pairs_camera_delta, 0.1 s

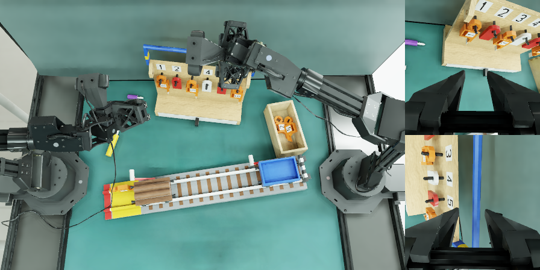R 48 -200 817, -25 -23 94, 10 -97 -21, 32. L -173 -83 846, 38 -43 82, 90 -3 -43, 26. Camera 1035, 1 -33 -94

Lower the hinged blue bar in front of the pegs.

R: position x=+0 y=-6 z=+1 rotation rx=+0.9 ry=-0.6 rz=+0.2 grip=+1 | L: position x=+0 y=+2 z=+5 rotation rx=+0.1 ry=-1.0 rz=+0.9 grip=+2
